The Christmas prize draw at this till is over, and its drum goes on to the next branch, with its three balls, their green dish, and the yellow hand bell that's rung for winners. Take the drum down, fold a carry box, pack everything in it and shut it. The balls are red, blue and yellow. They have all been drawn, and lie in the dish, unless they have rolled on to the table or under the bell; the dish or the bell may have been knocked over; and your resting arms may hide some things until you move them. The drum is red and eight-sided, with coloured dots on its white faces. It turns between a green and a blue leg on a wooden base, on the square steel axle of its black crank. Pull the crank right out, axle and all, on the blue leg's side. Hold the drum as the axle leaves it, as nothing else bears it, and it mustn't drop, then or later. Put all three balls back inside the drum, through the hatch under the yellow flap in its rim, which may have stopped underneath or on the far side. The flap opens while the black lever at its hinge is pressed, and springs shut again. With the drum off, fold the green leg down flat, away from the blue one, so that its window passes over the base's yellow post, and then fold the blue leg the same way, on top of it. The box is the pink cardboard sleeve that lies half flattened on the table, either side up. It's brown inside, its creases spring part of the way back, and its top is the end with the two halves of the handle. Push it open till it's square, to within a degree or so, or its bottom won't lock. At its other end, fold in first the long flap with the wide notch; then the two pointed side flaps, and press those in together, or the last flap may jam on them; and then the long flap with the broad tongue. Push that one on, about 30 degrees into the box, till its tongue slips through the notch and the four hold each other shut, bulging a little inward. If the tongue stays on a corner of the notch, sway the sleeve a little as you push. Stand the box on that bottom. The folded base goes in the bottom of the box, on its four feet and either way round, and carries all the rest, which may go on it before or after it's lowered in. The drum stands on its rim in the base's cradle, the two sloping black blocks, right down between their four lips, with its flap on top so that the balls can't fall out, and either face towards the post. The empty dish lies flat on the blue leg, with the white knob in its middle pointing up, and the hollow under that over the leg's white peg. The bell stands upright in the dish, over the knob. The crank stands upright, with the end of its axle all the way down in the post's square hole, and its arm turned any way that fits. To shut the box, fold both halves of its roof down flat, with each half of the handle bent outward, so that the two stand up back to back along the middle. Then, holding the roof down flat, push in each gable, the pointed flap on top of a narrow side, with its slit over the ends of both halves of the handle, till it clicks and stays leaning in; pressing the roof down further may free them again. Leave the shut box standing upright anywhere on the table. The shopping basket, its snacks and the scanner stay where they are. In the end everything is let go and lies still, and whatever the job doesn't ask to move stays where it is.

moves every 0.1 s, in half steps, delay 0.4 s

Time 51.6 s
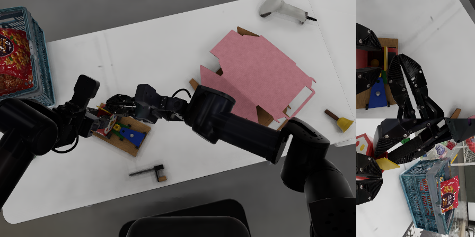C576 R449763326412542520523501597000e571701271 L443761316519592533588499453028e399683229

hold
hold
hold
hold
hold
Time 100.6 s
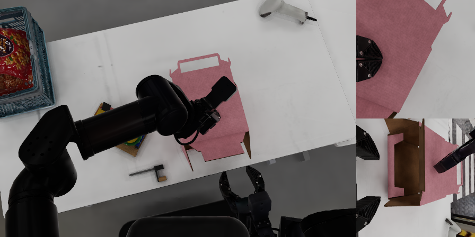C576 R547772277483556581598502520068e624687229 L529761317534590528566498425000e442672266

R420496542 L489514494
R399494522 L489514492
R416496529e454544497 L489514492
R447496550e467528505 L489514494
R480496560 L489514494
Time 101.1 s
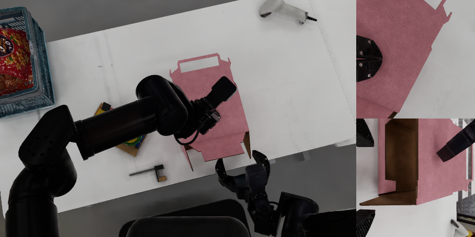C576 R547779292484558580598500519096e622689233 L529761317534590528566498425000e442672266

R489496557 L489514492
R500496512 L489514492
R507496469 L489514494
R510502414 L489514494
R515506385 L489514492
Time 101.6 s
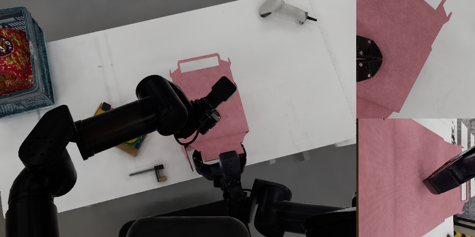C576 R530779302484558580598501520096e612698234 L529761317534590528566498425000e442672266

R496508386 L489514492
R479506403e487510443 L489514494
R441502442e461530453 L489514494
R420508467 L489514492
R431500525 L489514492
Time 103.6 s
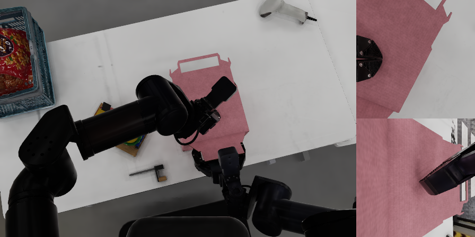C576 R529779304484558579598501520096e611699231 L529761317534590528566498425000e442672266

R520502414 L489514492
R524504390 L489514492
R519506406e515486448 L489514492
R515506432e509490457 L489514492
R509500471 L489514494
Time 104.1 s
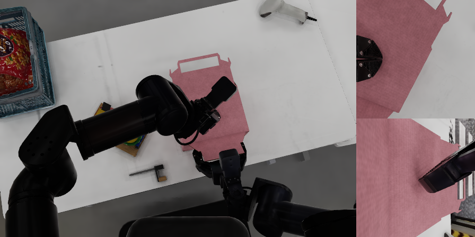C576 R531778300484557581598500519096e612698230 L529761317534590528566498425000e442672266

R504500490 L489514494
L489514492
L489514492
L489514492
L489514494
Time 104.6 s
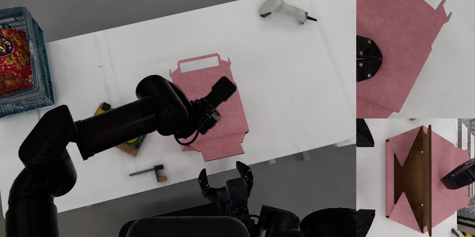C576 R534779283484558580598500520096e615696221 L529761317534590528566498425000e442672266

L489514494
L489514492
L489514492
L489514492
L489514492
L489514494
L489514494
L487514492
L485514491
L485514491
L487514492
L489514492
L489514492
L489514492
L489514492
L489514492
L489514492
L489514492
L489514492
R503482484496500499460 L489514494
R507462467494502499460 L489514492
R509430445486500498460 L489514492
R510408427478498496460 L489514492
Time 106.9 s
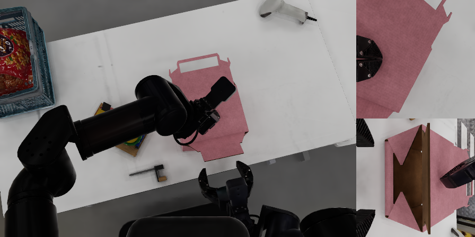C576 R534778284484558580598500519096e616695221 L529761317534590528566498425000e441672266

R499380455470498497460 L489514492
R492370487464498496460 L489514492
R483374532468498497463e521468560 L489514492
R480396547468498497477e500492565 L489514492
R481446578472500495491 L489514494
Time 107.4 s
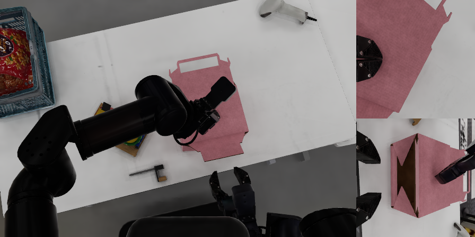C576 R538764273488568572598499518043e623687224 L529761317534590528566498425000e441672266

R479490602474500496500 L489514492
R489536579483502495500 L489514492
R499564544490502496500 L489514492
R504586490492500497500 L489514492
R510588475 L489514492
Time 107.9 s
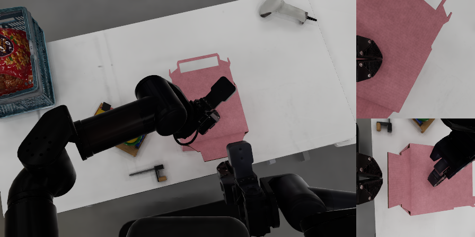C576 R534744278491590543598500519000e626682238 L529761317534590528566498425000e441672266

R506590477512498502500 L489514492
R503590496528500505500 L489514492
R501588508541500509500 L489514492
R496584522553500511500 L489514492
R498572536557500509500 L489514492
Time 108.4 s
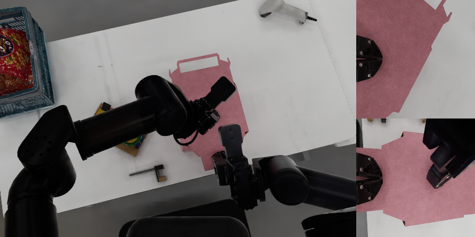C576 R533760286492591541598500518000e620689240 L529761317534590528566498425000e441672266

R496562548559500510500 L489514492
R499538553544500505500 L489514492
R503524545522500500500 L489514492
R498498548516500501500e472518497 L489514492
R497490544514502502500e478514498 L489514490
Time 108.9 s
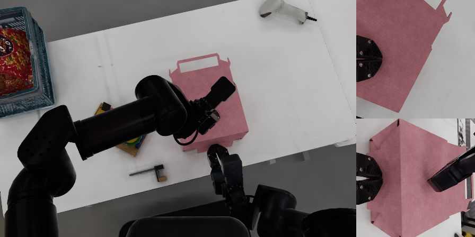C576 R530776295484559579598502519000e614697224 L529761317534590528566498425000e441672266

R502494525506502501500 L489514490
R502498514 L489514490
R507494483496500499500 L489514490
R513490456490500498500 L489514490
R518488418482500497500 L489514490
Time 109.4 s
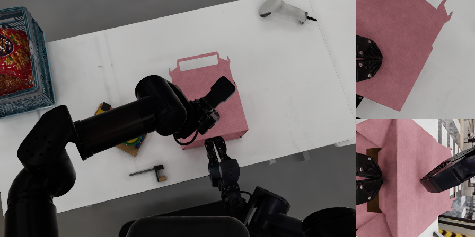C576 R529780304482543588598501519000e605703221 L528761317534590529567499425000e441672266

R517488395478500496500 L489514490
R511492411480498497500 L489514490
R509496435486498498500 L489514490
R505496470494500499500e511488484 L489514490
R500500486e502496486 L489514490
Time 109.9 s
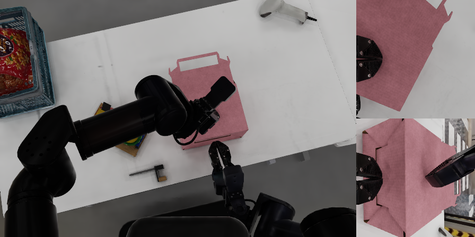C576 R533778294484551585598500518000e610700219 L528761317534590529567499425000e441672266

L489514490
L489514490
L489514490
L489514490
L489514490
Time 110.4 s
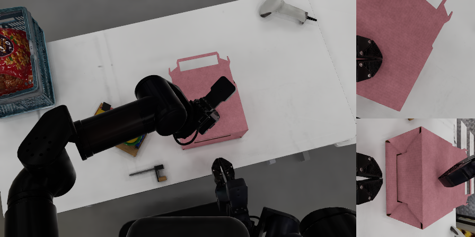C576 R534777283485558580598500518000e615695215 L528761317534590529567499425000e441672266

L489514490
R500474500 L489494490
R500448500 L489472490
R501404504500496500500 L477458502498508500500
R501374506 L469452515500516498500
R506386535497476495500 L412472532502536500500
R511418557490456488500 L374488538502556500500
R531450598491432478500 L353504541504556503500
R533472619490416476500 L369510533502554502500e436466481
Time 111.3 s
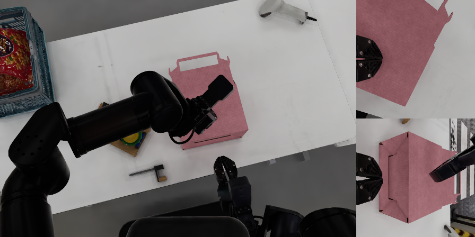C576 R535763283485558580598499519000e621687220 L525756316534591525564497423000e437668267

R547484633490418472500 L410556518499534504500e476516484
R537484597497454481500 L466550509500510502500
R530488588499458484500 L485572493496508499500
R522500554492462487500 L493542505500506498500
R532490586498462486500 L486566498
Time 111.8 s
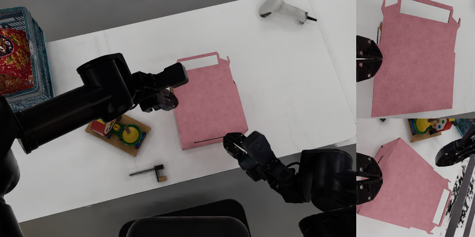C576 R539751299455572553572494569000e635658246 L496756326542590511525500403000e422657265

R524496565494462487500 L500538500
R529494584496462487500 L499562494
R525494571494460487500 L502538502
R529506582492456485500 L499538494
R521508558494468489500 L500516502e507522493
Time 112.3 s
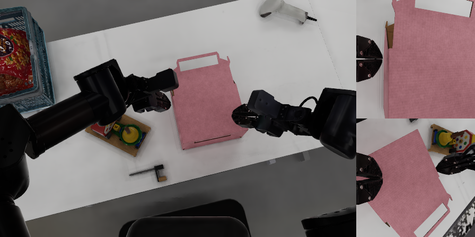C576 R545751316449581527536492593000e633655252 L493770327542590508520499402000e424664264

R527516571492460485500 L500524498e511528492
R525560557492460487500 L504514499
R518596554495476491500 L502508498
R515618517495492495500
R507612507
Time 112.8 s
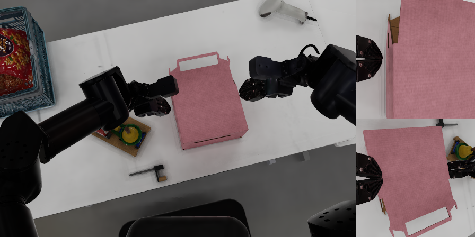C576 R551752332454589502497496600000e624670261 L492779326542590508520499402000e427670263

R510586500
R507560497
R506526501
R504508501
R504500503e497508495
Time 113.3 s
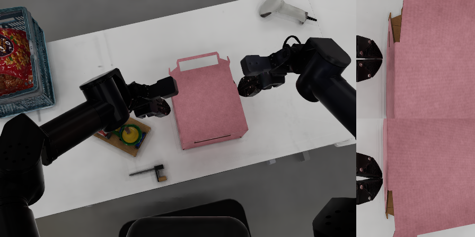C576 R553774339458591493481499598000e609682271 L492780326542590508521499402000e428672262

R504500503
hold
hold
hold
hold
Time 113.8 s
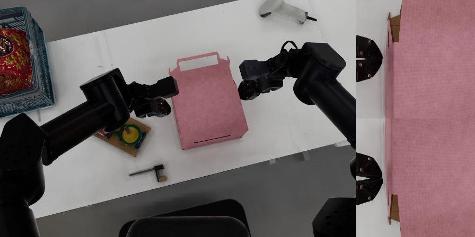C576 R553780339459591492482500598000e606685271 L493780326542590508521499402000e428672262

hold
hold
hold
hold
hold
R494500499 L506500501
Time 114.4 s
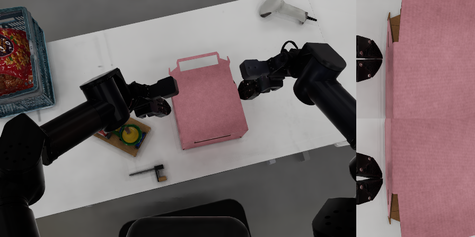C576 R554780339459591493482500598000e606685271 L493780326542590508520499402000e428672262

R484500497 L515500505
R478500496 L519500505
R478500496 L517500505
R487500496 L512500502
R485500495 L514498500
R485500495 L514496500
R485500495 L514496498
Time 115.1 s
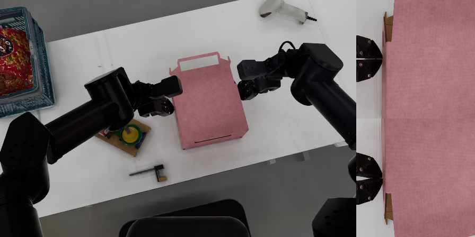C576 R552780339459591493482500598000e605686271 L495780327542590508520499402000e430673263

R485500495 L514496498
R485498495 L514496498
R485486495510496504500 L514484498508502499500
R485474495519496505500 L514470500518502503500
R483470495521498508500 L514464498522502502500e460496485
R479474494519498507500 L512466498520504501500e462502482
R477476494519498507500 L513472496518502499500
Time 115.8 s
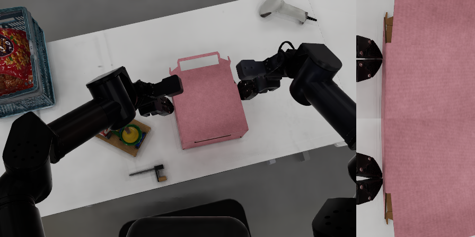C576 R552780339460591494483499598000e606685270 L495781328541591509521500402000e431673263

R478474496519496507500 L514470498520502499500
R474466496525496508500 L509462497526504502500
R470456497533498509500 L504452499532504503500
R471464491527496508500 L507458497528504503500
R473474490519496505500 L509470495522504502500
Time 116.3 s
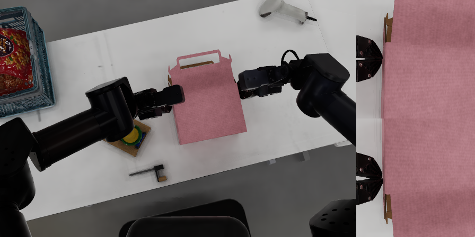C576 R550774340456589511483480596000e615682263 L493775329536590526521519404000e422672260

R475478494519496507500 L511474498520504501500
R473478492519496507500 L509476495520504501500
R473474492525496508500 L507470495526504502500
R466466494533496509500 L503466496532502503500
R471472491527496508500 L505474493526504502500
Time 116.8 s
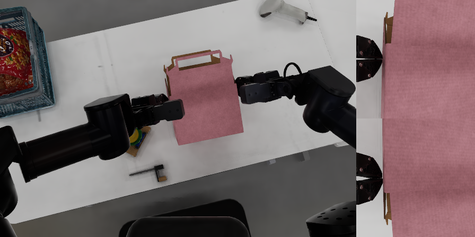C576 R548766342453582532484457589000e622678257 L491767330532583546519542411000e415671256

R474482488519496507500 L510482489520504503500
R475484492517496507500 L509482493520504501500
R475484492517498507500 L509484493518504501500
R471480491525498508500 L505484495526502502500
R471480493533496509500 L502478498534502504500e496528477
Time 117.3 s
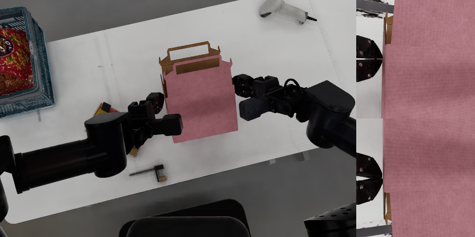C576 R544760343449570550486436576000e626675252 L487761332528571564516563424000e410672252

R470494487531496509500 L503494492532504505500
R472506487529496511500 L503502492530504505500
R479516480523496510500 L510512487524502502500
R488522474517496507500 L517518481520502501500
R492520460513498504500 L524516465516504501500
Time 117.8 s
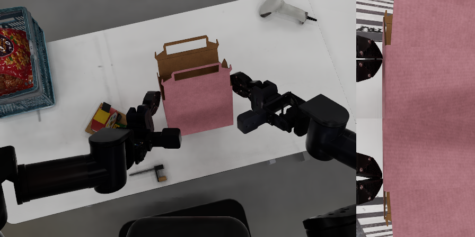C576 R542756344446553565489419557000e627676249 L485757333525554580512580442000e410676248

R492518450510498504500e499514469 L521514457510504500500
R491516454503496505500e500510476 L518514462504502499500
R492510462503496505500 L519508469504502499500
R493508466506498503500 L521504471506502499500
R493508468 L521504473
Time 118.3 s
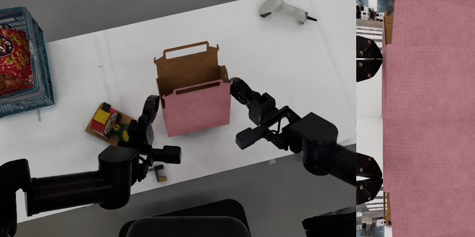C576 R541758341444536574493408539000e625681245 L484759329524537590508591460000e412684244

R490508472501498504500 L520504477504502499500
R490504476503496505500 L517500481
R489504480 L517500485
R487502480 L514498486
R488502476 L515500482
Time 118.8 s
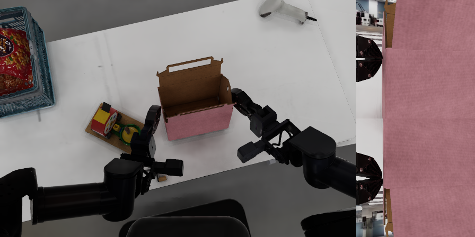C576 R542761334443532576494406535000e625683241 L486761323523534591507593464000e413688242

R488502476 L515500482
R487500482 L514498488
R486498488 L513494494
R487498490 L513494496
R487498490 L513494496e499506492
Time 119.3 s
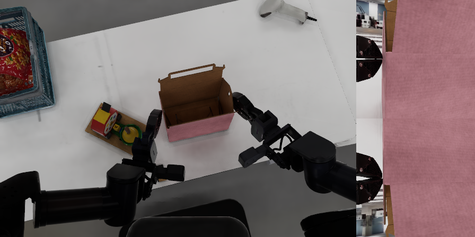C576 R543762332443530576494406533000e625683240 L486762320523533592507593465000e414689240

R487496490 L513494496
R487498490 L511494496
R487496490 L511494498
R487496492 L511494498
R487496492 L512494498
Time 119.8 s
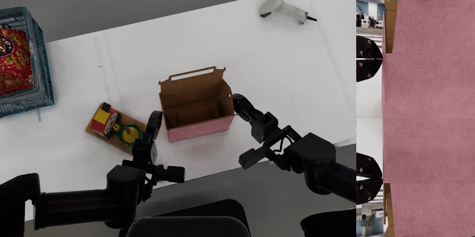C576 R543762331443531576494406533000e625682239 L487763319523533592506593465000e413690239

R487496492 L511494498
R487496492 L511494498
R487496494 L511494498
R487496494 L512494498
R487496492 L512494498
R501496496 L499492496
R512494498 L487488492
R522468504 L479460492500502500500
R531444509498502498500 L470434495498502502500
R515472509473500492540 L458436495475508514534
R500516500449500490540 L447452491451516524534
R491538505435500487540 L438458496438522532527
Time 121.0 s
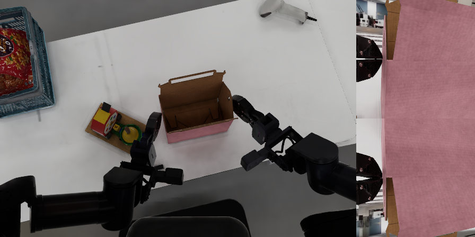C576 R544761329441530575495406534000e627680240 L485761318524533591507593464000e410687239

R489556506426498484540 L432472497431522535510
R488556512425498486532 L429480501431522537500e494360537
R491558517428500484521 L423488502431522539500e518386539
R493562515428502484509 L422506505433522538500
R491560517430502484500 L425516514440518535500
